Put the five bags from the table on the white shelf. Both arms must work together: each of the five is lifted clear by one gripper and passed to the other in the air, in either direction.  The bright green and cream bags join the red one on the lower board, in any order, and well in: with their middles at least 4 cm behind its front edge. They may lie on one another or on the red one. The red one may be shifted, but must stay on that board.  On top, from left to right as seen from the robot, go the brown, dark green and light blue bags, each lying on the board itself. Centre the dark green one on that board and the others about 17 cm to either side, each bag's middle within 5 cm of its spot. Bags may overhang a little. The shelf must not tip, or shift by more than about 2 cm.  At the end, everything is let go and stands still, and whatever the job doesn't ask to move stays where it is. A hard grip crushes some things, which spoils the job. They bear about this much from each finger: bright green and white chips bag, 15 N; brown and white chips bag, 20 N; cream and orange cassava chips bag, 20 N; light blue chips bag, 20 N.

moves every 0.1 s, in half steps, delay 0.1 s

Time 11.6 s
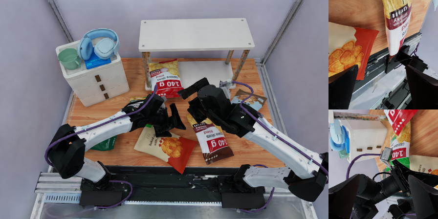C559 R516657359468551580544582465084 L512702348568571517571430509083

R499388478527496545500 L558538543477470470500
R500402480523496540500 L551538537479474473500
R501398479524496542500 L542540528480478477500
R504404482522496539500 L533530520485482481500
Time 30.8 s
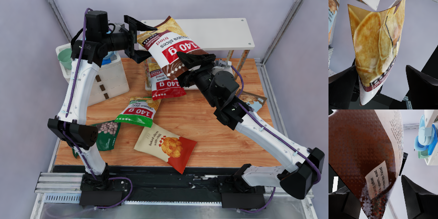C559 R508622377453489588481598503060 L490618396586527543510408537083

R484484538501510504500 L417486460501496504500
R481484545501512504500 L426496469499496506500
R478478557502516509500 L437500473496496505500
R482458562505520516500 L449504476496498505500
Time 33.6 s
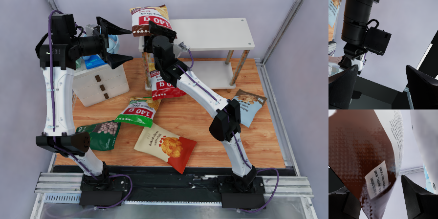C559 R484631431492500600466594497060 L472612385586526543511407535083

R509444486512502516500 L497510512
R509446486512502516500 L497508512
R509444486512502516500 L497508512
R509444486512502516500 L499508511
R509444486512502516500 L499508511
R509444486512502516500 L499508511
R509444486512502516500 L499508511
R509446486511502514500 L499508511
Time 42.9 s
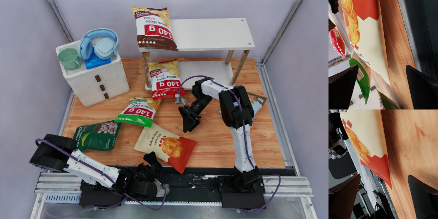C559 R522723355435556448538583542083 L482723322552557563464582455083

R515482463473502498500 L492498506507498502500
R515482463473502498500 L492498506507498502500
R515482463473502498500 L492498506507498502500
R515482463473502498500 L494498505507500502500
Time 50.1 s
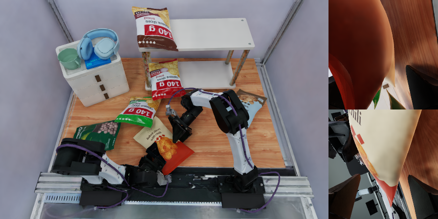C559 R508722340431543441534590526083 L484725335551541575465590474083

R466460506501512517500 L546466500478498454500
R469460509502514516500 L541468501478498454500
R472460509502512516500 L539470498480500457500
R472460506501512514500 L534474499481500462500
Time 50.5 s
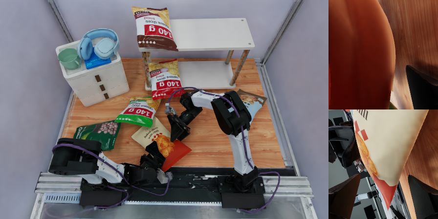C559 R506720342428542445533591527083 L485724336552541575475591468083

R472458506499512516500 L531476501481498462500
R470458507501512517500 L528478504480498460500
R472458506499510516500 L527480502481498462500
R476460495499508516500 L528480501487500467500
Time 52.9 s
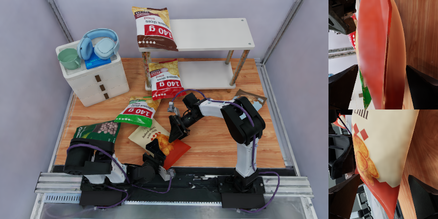C559 R504721342419544462532588535084 L488722338557530577490595470083

R490464460479494506500 L514470509502494483500
R490462460479494506500 L514472509502494483500
R490462460479494506500 L514466509509494483500
R490462460479494506500 L515462506515494481500
R488462461480494507500 L514458505521494481500
R488462461480494507500 L511454504524494482500
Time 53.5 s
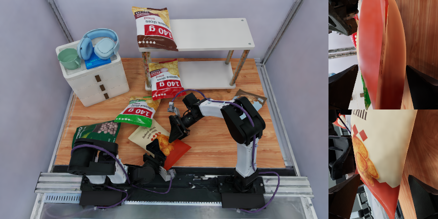C559 R504721342419545461532588535084 L489721338557527578491596474083

R488462461480496507500 L508454507518494481500
R489462463480496507500 L509458508513494480500
R490462464480496507500 L507462510505494481494
R492464466482496509500 L506470508503494485494
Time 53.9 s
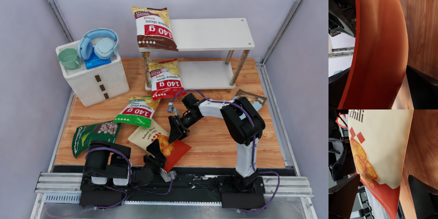C559 R503721341419545461532588535084 L489719338557520579491598481083

R491464469483496508500 L505476506502496486487
R491464469483496508500 L506476505502496486487
R493464470483496508500 L506478505502496486487
R493468475485498507500 L506478505500496487487
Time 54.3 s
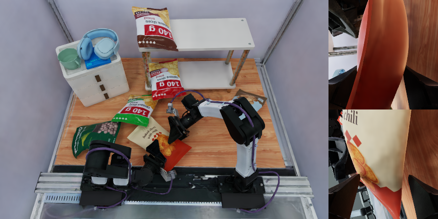C559 R503720340420543459531589533084 L489718338557518580493598482071

R496470478488498507500 L506480505500498487487
R494470479488498507500 L506482505501498489487
R494470479489498506500 L506482505501498489487
R495472481489498506500 L506482505501498489494
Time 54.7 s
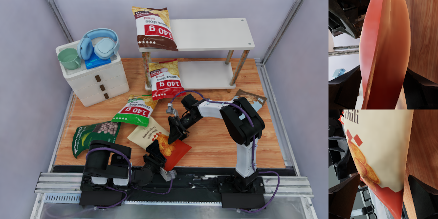C559 R503720339420543458531590532084 L489718338557518580494598482066

R495472481489498506500 L506482505500498490494
R505482486489498506500 L506480505500498490494
R513492490489498506500 L506478505500498490504
R531486501489498506500 L506474505500498490500
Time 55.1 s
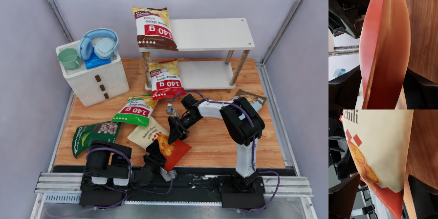C559 R503720339420542458531590532084 L489717338557518580494598483066

R549480511489500506500 L506472505500498490500
R566474527491500504500 L506470505500498490500
R578474539495500504500 L506468505500498490500
R570478532 L506468505500498487500
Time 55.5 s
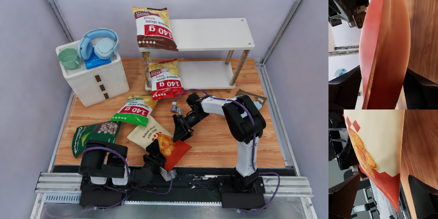C559 R509717342419540457529591529084 L489716338557518580493598483066

R574478524495496504500 L522466496500498487500
R577478519494494502500 L536466488500498487500
R572480518496494501500 L542466486499498488500
R570476522496506498500 L567454472498498484500
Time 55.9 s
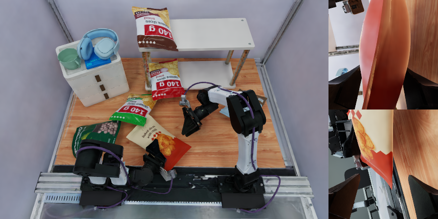C559 R518714347418538458527592529084 L489716338556519581492598483066

R565474519494516495500 L580450464497498482500
R552478515494518492500 L576454464497498482500
R539472515493526490500 L576456462496498485500
R527466512490532490500 L572460462496496488500
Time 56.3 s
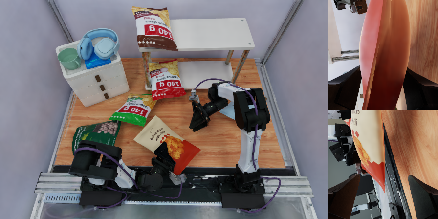C559 R528711353413536465528593524084 L499711332557517581493599484066

R518468507490528490500 L563466470496496488500
R509466516490536493500 L549450478496498488500
R506468521486542495500 L530438490497496492500
R502462519483550498500 L521410494497496490500
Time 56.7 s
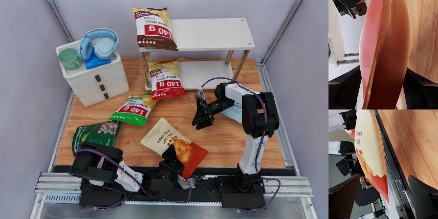C559 R530707354411538474534592519084 L506708328557516581494599484066

R499452526484552502500 L521380494495498484500
R497458530488544504500 L518392497494498482500
R495456529488542507500 L500406480490496487500
R495458526487542510500 L485422461487492493500
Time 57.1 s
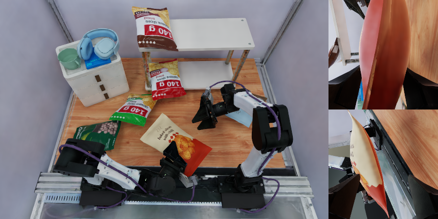C559 R530701354408539492539592503084 L507696327555516582495599484066

R496460518487538510500 L479432456485492494500
R498454517493538513500 L467422457481492489500
R497452520497538515500 L453422465480492487500
R497454515497540515500 L445420464481494485500
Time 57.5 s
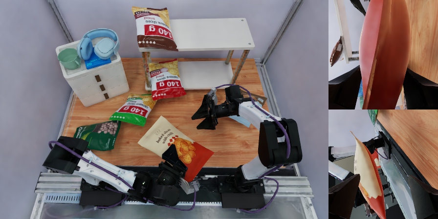C559 R529697354407535506535593492084 L506687320555521581495598479066

R495450514498540517500 L435414474479494483500
R495446514503542518500 L427412490480492480500
R494452515505540516500 L424414503481490482500
R493454513506542518500 L421414522481484482500
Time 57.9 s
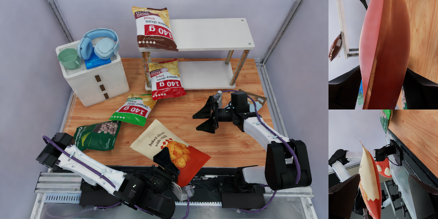C559 R529691351406528520525596484084 L499677314557526578499595469066

R490452513509540521500 L420416536484480482500
R490454510508540524500 L421422545485478484500
R490450507509540526500 L419434559486474488500
R490446507510538530500 L421442568487470490500
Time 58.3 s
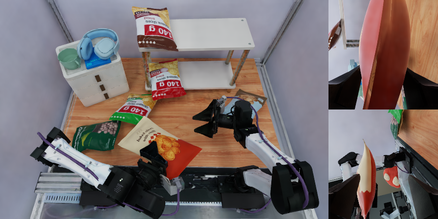C559 R527687348408520533515597482084 L489668316554529579505593463066

R489444506512538531500 L424452576487466493500
R488444501510536536500 L434468581488466497500
R485444497505534539500 L443482584486466501500
R488444497505534539500 L452490579487470503500
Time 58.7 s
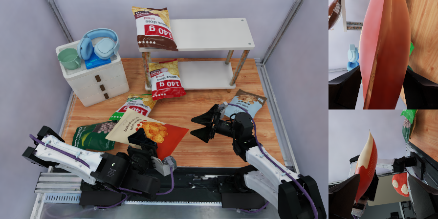C559 R523683343410509542502599483084 L479663328539532587512591461066

R490448503501530537500 L474500578490478507500
R495452506498528534500 L496512576492488509500
R497456510497526532500 L511522580493492513500
R504464515499524526500 L529522581498504514500
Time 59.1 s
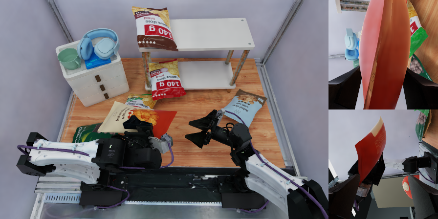C559 R518679338411499546489598481084 L472665342521537590512591460066

R510468520503522520500 L546516580501516512500
R515470526504520515500 L555512579506522508500
R514474522505518514500 L553496560507522502500
R513478520506516511500 L556482553513526497500
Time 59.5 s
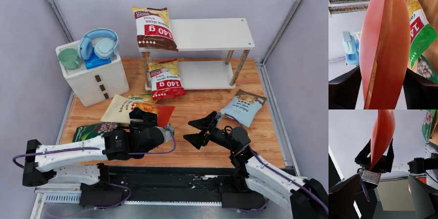C559 R517678338413496549484596479084 L472671353515541590501591459066

R513478517506514511500 L556476547515526496500
R512480516506514511500 L551480547516526498500
R512480516506512511500 L544476544515522496500
R511480514506512511500 L542474536515522493500
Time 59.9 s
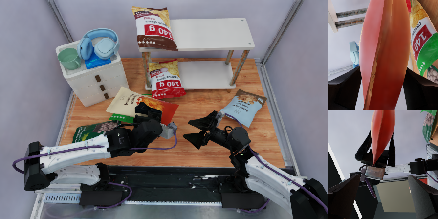C559 R518678339414495550483596479084 L477673360521538590490592463066

R511480514506512508500 L538472526513518490500
R511482514504512509500 L534472522511516489500
R512484516504512509500 L531470521511514489500
R512484516504512509500 L529472525513514490500
